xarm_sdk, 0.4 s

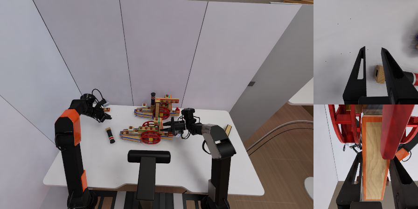R 360 -55 130, 0 97 -24, -100 0 1, 31. L 446 296 98, 35 -51 -78, -75 -65 9, 20. Camera -100 -13 808, 70 -1 -72, 3 -100 4
right.set_servo_cartesian([360.3, -54.5, 129.6, 178.2, 76.3, -91.5])
right.set_gripper_position(272)
left.set_servo_cartesian([446.3, 296.3, 98.4, 173.5, -37.9, -45.0])
left.set_gripper_position(178)

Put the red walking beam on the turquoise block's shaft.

right.set_gripper_position(0)
left.set_servo_cartesian([476.8, 342.7, 95.0, 177.1, -36.3, -29.1])
left.set_gripper_position(176)
